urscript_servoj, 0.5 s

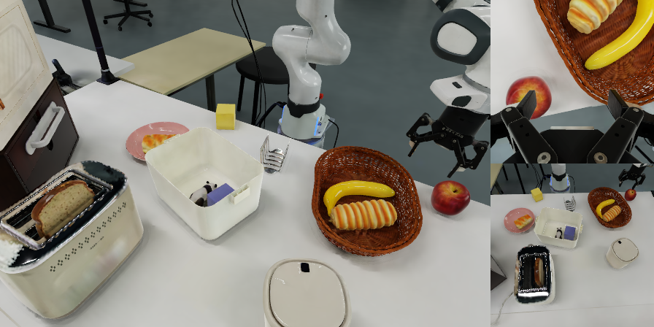R joints 13 8 50 -115 -16 114 75, 288 466 125, 8 -14 -99, -9 -99 13, 89. Camera 1011 460 626, -62 -44 -65, -58 81 0
servoj([0.2322, 0.1323, 0.8723, -2.0023, -0.2729, 1.9827, 1.3111])
rq_move(0)

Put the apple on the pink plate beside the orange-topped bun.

servoj([0.3848, 0.4042, 0.8721, -1.7727, -0.4296, 1.8678, 1.2082])
